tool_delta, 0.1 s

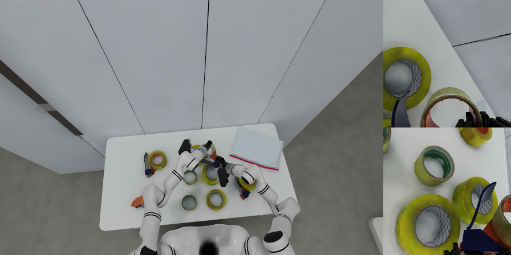R 139 1258 384, -34 84 43, -19 -51 84, 51. L 87 1208 482, 34 77 54, 43 -64 63, 9. Camera 1397, -1 90 45, 100 2 0

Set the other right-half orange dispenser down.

R500499500500500500459 L501501500499501501515
